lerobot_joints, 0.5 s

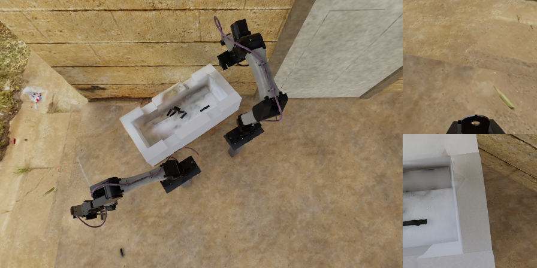R joints -13 74 89 -79 -5 -10, 270 -261 749, 45 -3 -89, -4 -100 1, 87. L joints 79 170 90 54 2 4, 123 797 300, 21 88 -44, 96 -26 -5, 11. Camera -211 201 1585, 27 -17 -95, -54 -84 0
{"right_j1.pos": -13.4, "right_j2.pos": 73.9, "right_j3.pos": 88.7, "right_j4.pos": -78.7, "right_j5.pos": -4.5, "right_j6.pos": -10.1, "right_grip.pos": 97, "left_j1.pos": 78.6, "left_j2.pos": 170.4, "left_j3.pos": 90.3, "left_j4.pos": 54.1, "left_j5.pos": 1.8, "left_j6.pos": 4.5, "left_grip.pos": 12}

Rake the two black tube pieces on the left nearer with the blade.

{"right_j1.pos": -13.4, "right_j2.pos": 73.9, "right_j3.pos": 88.7, "right_j4.pos": -78.7, "right_j5.pos": -4.5, "right_j6.pos": -10.1, "right_grip.pos": 98, "left_j1.pos": 76.8, "left_j2.pos": 190.1, "left_j3.pos": 118.7, "left_j4.pos": 57.8, "left_j5.pos": -1.5, "left_j6.pos": 5.2, "left_grip.pos": 0}
